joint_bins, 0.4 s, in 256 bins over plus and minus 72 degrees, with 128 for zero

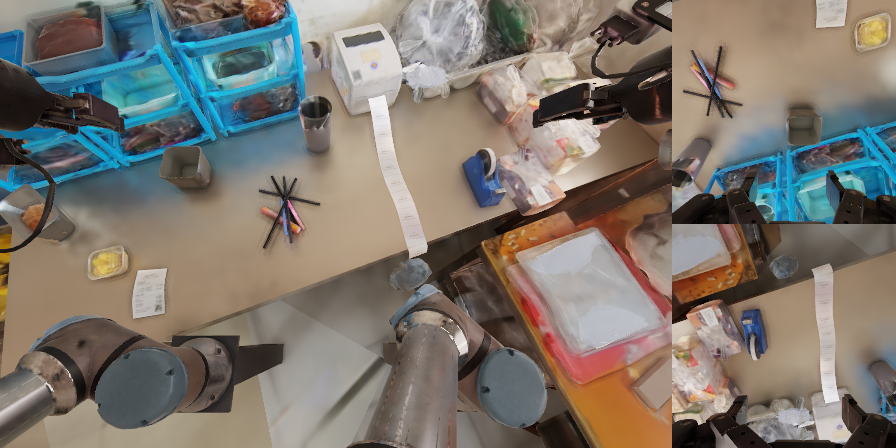R joints 46 -126 111 -95 -70 -42, 379 -357 423, 48 3 -88, -4 100 1, 87. L joints 70 -125 114 -104 -79 -18, 383 359 404, 46 3 -89, -2 100 2, 66. Camera 76 -16 746, 38 0 -93, 0 -100 0

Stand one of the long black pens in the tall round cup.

128 128 128 128 128 128 255 121 152 128 123 118 128 61
